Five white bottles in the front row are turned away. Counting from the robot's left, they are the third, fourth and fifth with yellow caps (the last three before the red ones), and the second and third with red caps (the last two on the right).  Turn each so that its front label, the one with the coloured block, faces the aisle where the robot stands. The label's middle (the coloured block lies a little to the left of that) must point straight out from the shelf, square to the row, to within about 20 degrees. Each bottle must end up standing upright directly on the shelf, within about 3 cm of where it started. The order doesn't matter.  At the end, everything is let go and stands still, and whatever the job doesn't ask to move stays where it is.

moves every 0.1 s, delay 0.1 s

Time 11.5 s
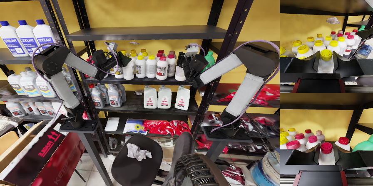C536 R569569447507467594600500493047 L480569454570473566569503428047

R503506494503501502490 L502504493501503497490
R502509495 L502509493500503498490
R502512496500501500490 L502512494498502499490
R501514496 L503514494497502500490
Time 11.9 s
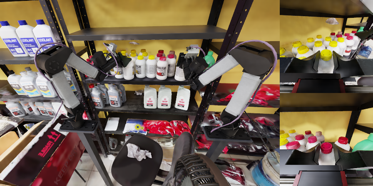C536 R570569447508464593600501492047 L480569454570470565569503428047

R501508496497500499490 L503508494497502501490
R501502496496500499490 L503502494496502501490
R500502497496500499517 L503502495496502501514
R500503497496500499517 L503503495496502501511
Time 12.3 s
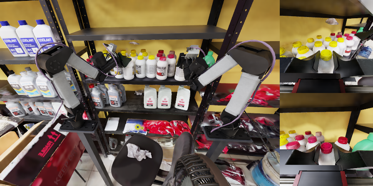C536 R570569447508465593600501492056 L480569454570470564568503427053

R500502497497500499514 L503503495496502501509
R501500496 L501503497496500501500
R501499496 L501503497496500501500
R501498496 L501503497496500501500
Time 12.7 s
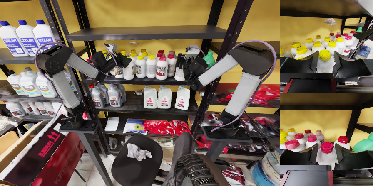C536 R570570447507466594600499492063 L481569453571470564568503426057

R501498496 L500503498496500500500
R501500497 L500503499497500500500
R502503498 L500502499
R502504499
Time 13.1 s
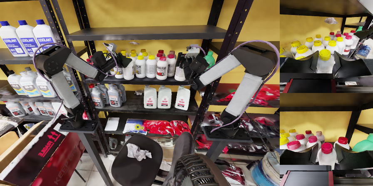C536 R569568446507466594600500493063 L480569453571472565568502426057

R502504499
R502503499
R501502499
hold
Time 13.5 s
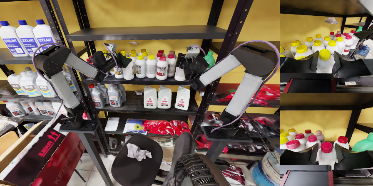C536 R570569446507467594600500492063 L480569453571472565568501426057

hold
hold
hold
R499498501499498500506 L497500503499494500500
R497497501498496500506 L494498507498489501500
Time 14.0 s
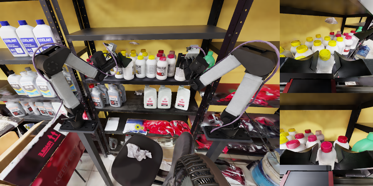C536 R570569446507467594600500492067 L480570453570473566569500428057

R495497502498492499500 L492498509498481501507
R494499503497489499500 L490497510499476502507
R493502504497487498500 L489496509500472502510
R494505504496486497500 L487493509500469502506
